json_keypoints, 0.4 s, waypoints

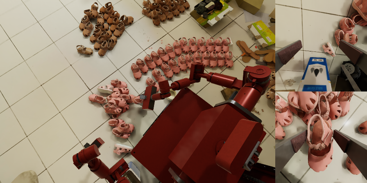R 416 -28 124, 44 27 -85, 50 -87 -1, 62. L 404 402 235, 3 -1 -100, -3 -100 1, 94. Camera 285 150 1192, 17 -20 -97, -76 -65 0
{"right": {"points": [363.1, -60.0, 226.6, 396.1, 7.7, 124.6, 436.8, -63.1, 123.5]}, "left": {"points": [400.4, 403.7, 354.6, 402.7, 345.0, 235.4, 405.9, 459.0, 233.9]}}

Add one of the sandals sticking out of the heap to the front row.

{"right": {"points": [377.9, -124.5, 204.8, 430.2, -84.6, 102.3, 436.7, -125.1, 98.2]}, "left": {"points": [400.3, 403.4, 354.4, 402.6, 344.8, 235.2, 405.8, 458.8, 233.8]}}
